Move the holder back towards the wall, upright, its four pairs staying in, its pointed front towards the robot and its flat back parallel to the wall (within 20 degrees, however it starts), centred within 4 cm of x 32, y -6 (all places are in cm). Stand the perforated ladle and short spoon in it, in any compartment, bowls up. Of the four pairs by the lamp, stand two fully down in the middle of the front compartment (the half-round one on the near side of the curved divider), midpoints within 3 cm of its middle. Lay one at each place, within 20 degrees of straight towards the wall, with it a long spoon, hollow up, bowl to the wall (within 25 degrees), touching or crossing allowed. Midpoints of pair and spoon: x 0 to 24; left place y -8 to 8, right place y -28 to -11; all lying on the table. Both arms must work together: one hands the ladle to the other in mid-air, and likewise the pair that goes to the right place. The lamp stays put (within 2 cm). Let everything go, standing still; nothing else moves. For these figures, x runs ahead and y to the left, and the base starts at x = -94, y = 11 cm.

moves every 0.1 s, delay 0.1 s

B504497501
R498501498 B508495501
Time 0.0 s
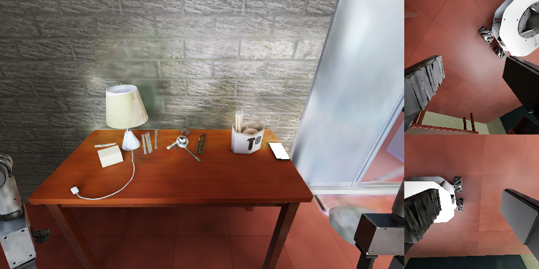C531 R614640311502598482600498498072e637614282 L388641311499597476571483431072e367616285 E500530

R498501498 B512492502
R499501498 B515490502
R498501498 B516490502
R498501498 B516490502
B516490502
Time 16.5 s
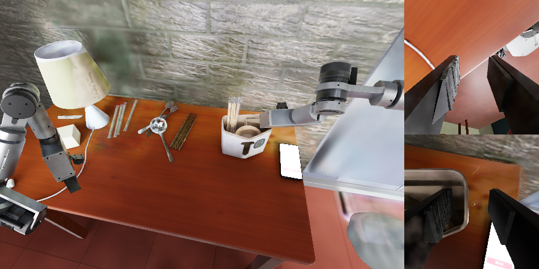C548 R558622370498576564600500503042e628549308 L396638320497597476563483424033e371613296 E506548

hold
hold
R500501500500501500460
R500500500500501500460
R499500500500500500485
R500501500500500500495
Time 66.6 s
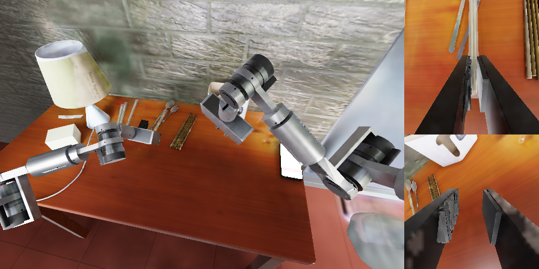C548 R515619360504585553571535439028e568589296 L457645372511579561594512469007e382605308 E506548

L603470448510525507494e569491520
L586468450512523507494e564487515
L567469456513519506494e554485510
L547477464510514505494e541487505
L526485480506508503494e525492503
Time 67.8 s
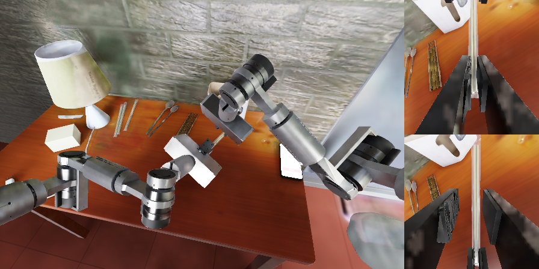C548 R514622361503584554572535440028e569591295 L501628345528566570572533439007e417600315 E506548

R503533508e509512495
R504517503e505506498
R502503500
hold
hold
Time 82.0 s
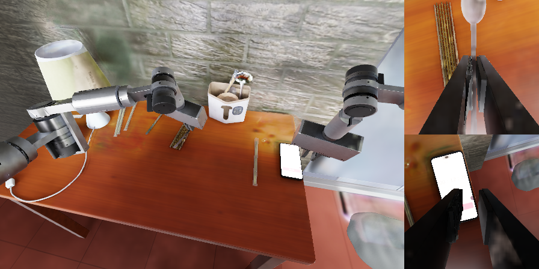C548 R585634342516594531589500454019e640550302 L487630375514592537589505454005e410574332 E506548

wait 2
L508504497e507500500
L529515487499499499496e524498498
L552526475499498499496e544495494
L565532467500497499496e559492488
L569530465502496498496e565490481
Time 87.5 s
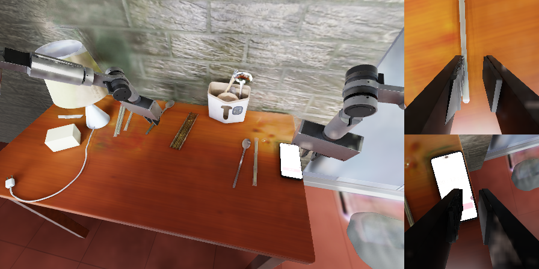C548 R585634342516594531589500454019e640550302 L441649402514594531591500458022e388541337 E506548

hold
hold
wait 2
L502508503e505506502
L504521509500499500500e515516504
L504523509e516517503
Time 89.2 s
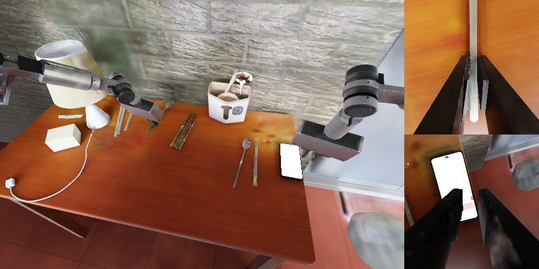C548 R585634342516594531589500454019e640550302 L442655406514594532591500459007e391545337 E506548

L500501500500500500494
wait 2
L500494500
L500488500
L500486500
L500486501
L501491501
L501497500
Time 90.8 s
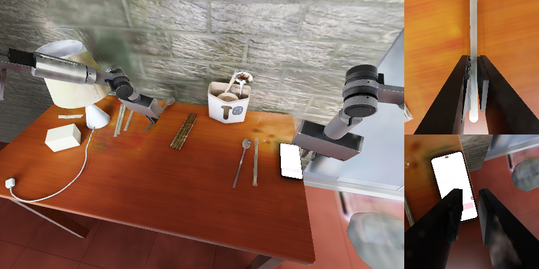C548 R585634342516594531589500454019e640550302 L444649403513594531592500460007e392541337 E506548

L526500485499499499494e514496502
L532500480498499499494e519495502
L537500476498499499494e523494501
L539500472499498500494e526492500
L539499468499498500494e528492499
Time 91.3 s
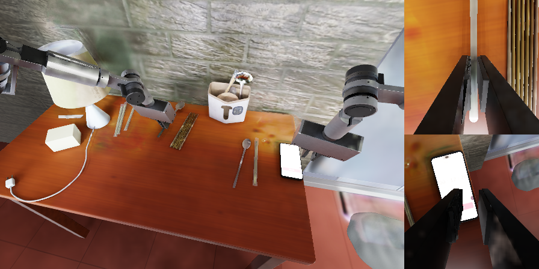C548 R585634342516594531589500454019e640550302 L463649390514595529593497464007e403537337 E506548

L539499465499498500494e529491498
L537499464499497501494e531490497
L534499463500497501494e531490495
L531500462500498500494e530489493
L526500462500498501494e530489492
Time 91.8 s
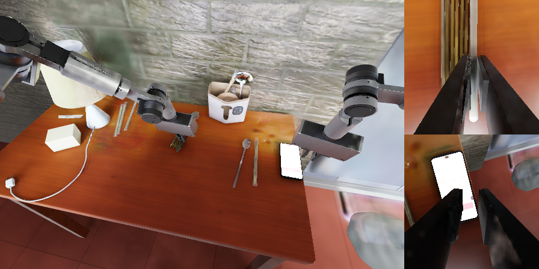C548 R585634342516594531589500454019e640550302 L481648370511595529596497471007e418532334 E506548

L521499465501497501494e529489491
L518500468502497501494e526490490
L513501471502498501494e524492490
L510501474502498500494e521492490
L507500478502498501494e518493491
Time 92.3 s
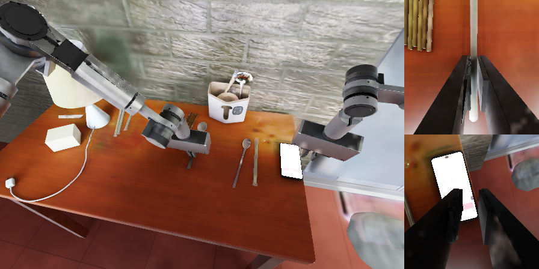C548 R585634342516594531589500454019e640550302 L489648354509594532597499477007e431527330 E506548

L505500483501499501494e515495492
L503501488e510496494
L501501493501499500494e506498497
L501501497e503500499
L501500499
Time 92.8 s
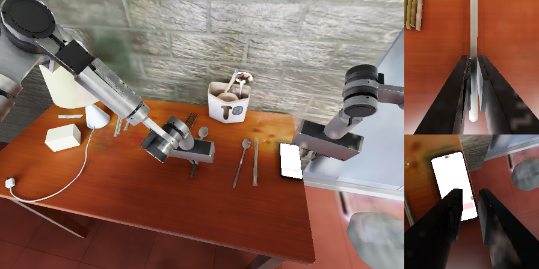C548 R585634342516594531589500454019e640550302 L490649349508594534598499479007e436526327 E506548

L500500500
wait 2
L500507500e502505501
L500518500e505514502
L499520500e505515502
L499511499e503508501
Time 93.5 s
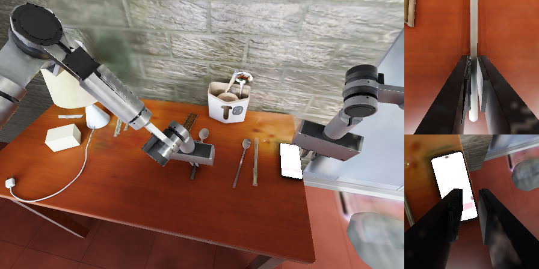C548 R585634342516594531589500454019e640550302 L490654349507594534598500479007e437529327 E506548

L500503499
hold
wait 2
L500500500500500500514
L500500500500500500512
hold
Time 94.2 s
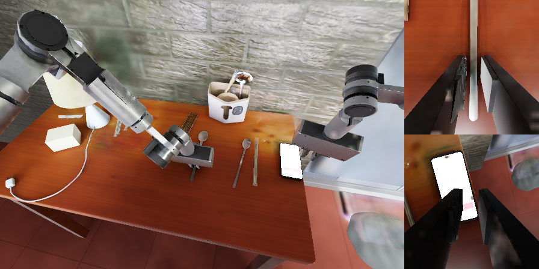C548 R585634342516594531589500454019e640550302 L490655349507594534598500479020e437530327 E506548

hold
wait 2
L500495500
L500489500
L500486500
L500486500
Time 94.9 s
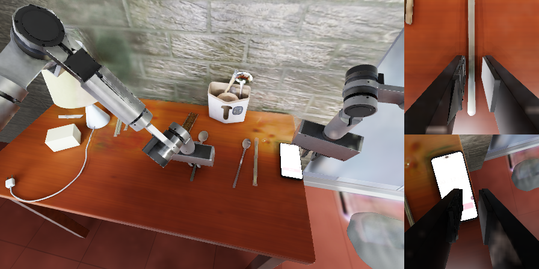C548 R585634342516594531589500454019e640550302 L490651349508594534598500479020e437528327 E506548

L501490500
L501496500
hold
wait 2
L499500503e497501502
L494500512500500499500e488504507
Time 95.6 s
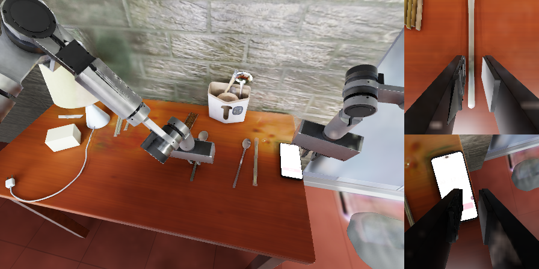C548 R585634342516594531589500454019e640550302 L490648350508594534598499478020e432526329 E506548

L488501522501499497500e476507513
L480501533503498496500e464511517
L471501540504497495500e454514518
L460502545505496495500e445516516
L449503549506495496500e439518513
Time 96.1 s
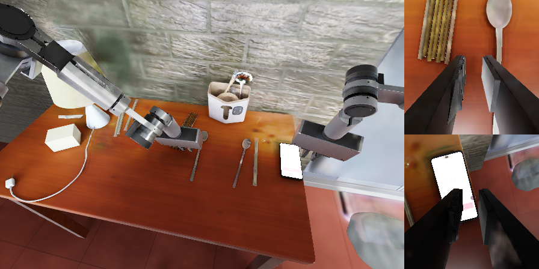C548 R585634342516594531589500454019e640550302 L475648372514589542598493482020e410532334 E506548

L439504550507494497500e435519507
L429504546508494499500e433519501
L422503541508495500500e433517494
L420502535508495501500e436514488
L420501528508494503500e443512484
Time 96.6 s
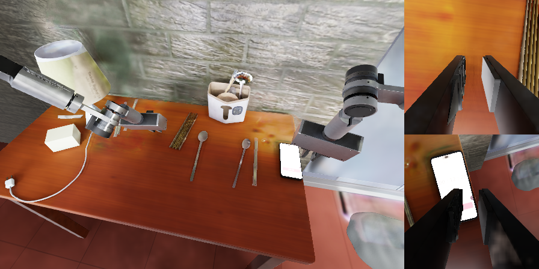C548 R585634342516594531589500454019e640550302 L436648395510581557599495490020e379540334 E506548

L427500519507495504500e451509482
L438499513506496503500e461505482
L453498508505497502500e471503485
L472499503502498502500e484502491
L490501500e495501497
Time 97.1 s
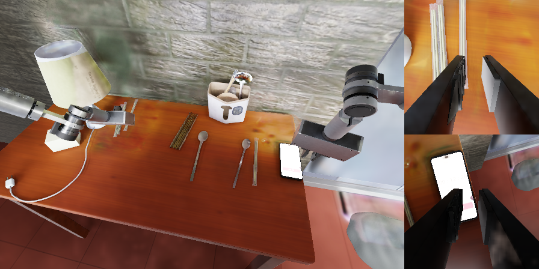C548 R585634342516594531589500454019e640550302 L412648401503576564600500495020e362543328 E506548

hold
hold
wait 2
L499507502e503504502
L497520505500499500500e508512505
L496523504e509514506
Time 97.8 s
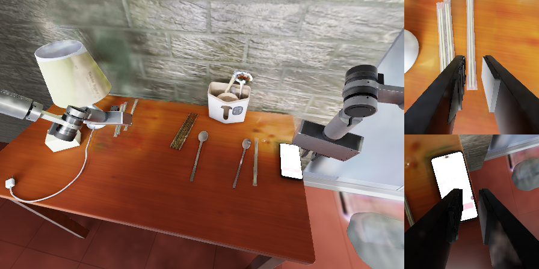C548 R585634342516594531589500454019e640550302 L410652402502576565600500497020e361545328 E506548

L498513501e505507503
L499504500
L500500500
hold
hold
L500501499500499500481
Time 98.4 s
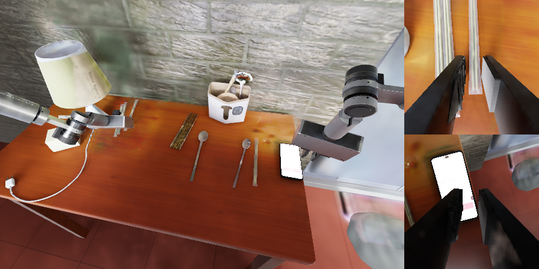C548 R585634342516594531589500454019e640550302 L410654403502576565600500497020e363547329 E506548

L500501499500499500481
L500500500500500500494
L500500500500500500494
L500501500500500500494
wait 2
L500494499
L500488500
L501486501
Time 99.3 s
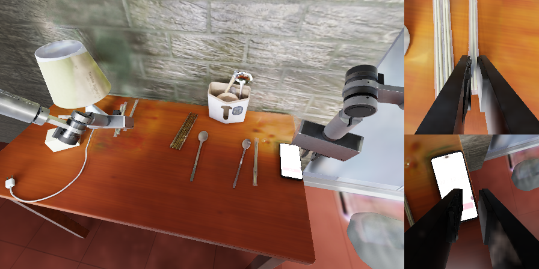C548 R585634342516594531589500454019e640550302 L411651402502576564600500497007e362545328 E506548

L501486500
L500490500
L500496501
hold
hold
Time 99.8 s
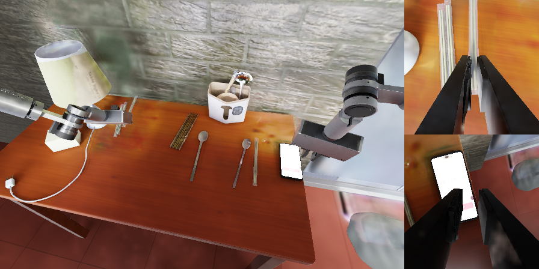C548 R585634342516594531589500454019e640550302 L411648402502576565600499497007e363544329 E506548

hold
L505501500e503502502
L520500501501501501494e513503507
L539499500502503501494e525506513
L557499496502504501494e536509517
L572499489502504500494e546512518
L585500480502505500494e555515517
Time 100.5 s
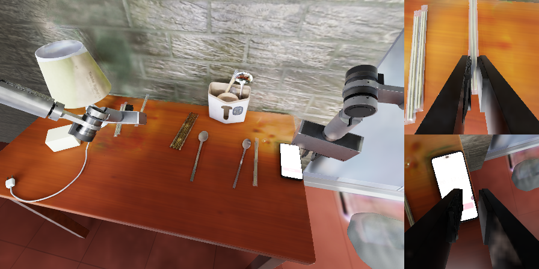C548 R585634342516594531589500454019e640550302 L433646401503574567600502493007e377547333 E506548

L589501469501506500494e560517513
L591502457500506499494e563519508
L587503448499506499494e564520502
L582503440498506499494e563520496
L571502437498505499494e558519491
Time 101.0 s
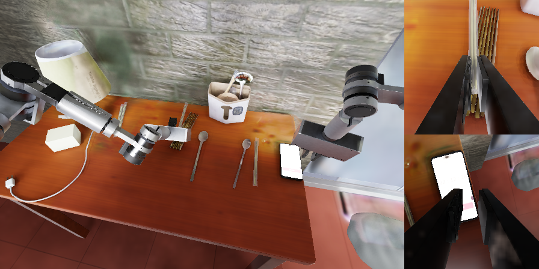C548 R585634342516594531589500454019e640550302 L482647373511574567598501483007e411557336 E506548

L558502438497504499494e550517488
L545501445497503499494e541514487
L532500457498503499494e530511489
L518500475e517507493
L507501490e507503497
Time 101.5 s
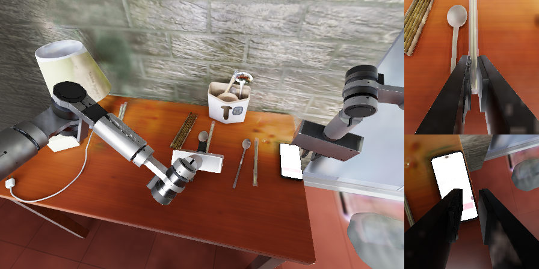C548 R585634342516594531589500454019e640550302 L500647351515576564598500478007e428563331 E506548

L502501498
hold
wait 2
L500506500e501503499
L500518500e502510497
L500520500e502511496
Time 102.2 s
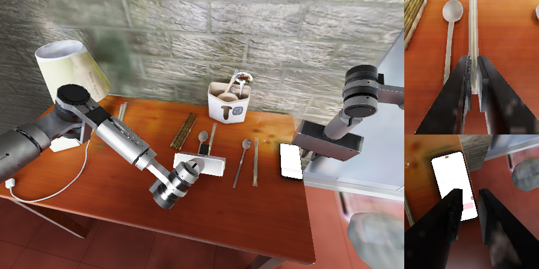C548 R585634342516594531589500454019e640550302 L500650351514576564598499479007e430565330 E506548

L500510499e501506498
L500502499
hold
hold
hold
L500500500499500500524
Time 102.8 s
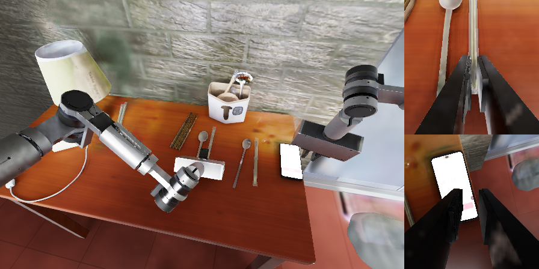C548 R585634342516594531589500454019e640550302 L500653351514576563598500479015e430567329 E506548

L500500500499500501524
L500500500500500500506
hold
hold
hold
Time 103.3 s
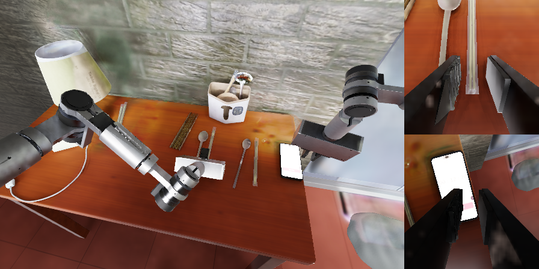C548 R585634342516594531589500454019e640550302 L500653351514576563598500479030e430566330 E506548

L500495500
L500488500
L501486500
L501486501
L500486500
L500486500
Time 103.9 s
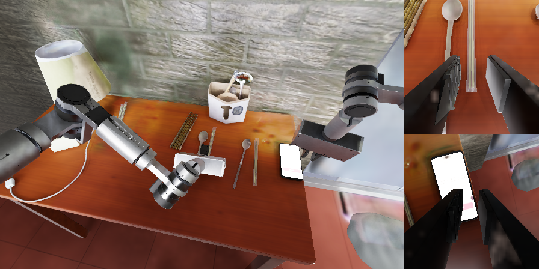C548 R585634342516594531589500454019e640550302 L500646350514576563598499479030e430563330 E506548

L501493500
hold
hold
hold
L496501502499500500500e495502502
L486505505495498499500e480508505
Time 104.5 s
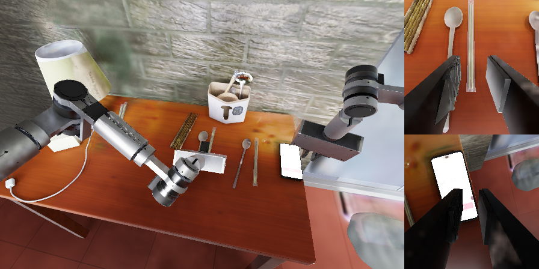C548 R585634342516594531589500454019e640550302 L500644351514577563598499479030e425563332 E506548

L472508510491495498500e460516508
L457509517489493497500e442521507
L443508524488492496500e426522503
L430504531490491496500e417519495
L419498534493491496500e414514487
